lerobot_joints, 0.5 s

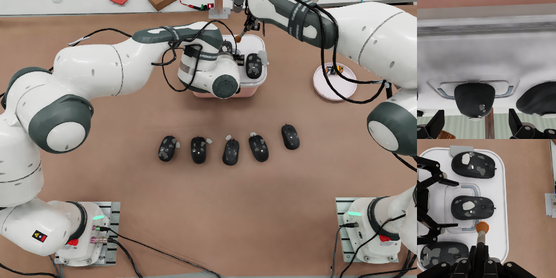R joints 49 31 -21 -78 18 120 -63, 636 -95 300, 15 20 -97, 99 -6 14, 14. L joints -28 38 -25 -94 87 135 75, 597 -12 196, 76 -4 -64, 6 100 1, 86. Camera -37 31 1053, 32 2 -95, -1 -100 -3
{"right_j1.pos": 48.8, "right_j2.pos": 31.2, "right_j3.pos": -20.9, "right_j4.pos": -77.7, "right_j5.pos": 17.8, "right_j6.pos": 120.0, "right_j7.pos": -63.3, "right_grip.pos": 15, "left_j1.pos": -27.7, "left_j2.pos": 37.8, "left_j3.pos": -25.0, "left_j4.pos": -93.9, "left_j5.pos": 87.1, "left_j6.pos": 135.5, "left_j7.pos": 74.6, "left_grip.pos": 97}

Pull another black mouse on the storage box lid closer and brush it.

{"right_j1.pos": 48.8, "right_j2.pos": 31.2, "right_j3.pos": -20.9, "right_j4.pos": -77.7, "right_j5.pos": 17.8, "right_j6.pos": 120.0, "right_j7.pos": -63.3, "right_grip.pos": 0, "left_j1.pos": -28.1, "left_j2.pos": 40.7, "left_j3.pos": -24.2, "left_j4.pos": -91.7, "left_j5.pos": 88.8, "left_j6.pos": 136.3, "left_j7.pos": 72.9, "left_grip.pos": 97}
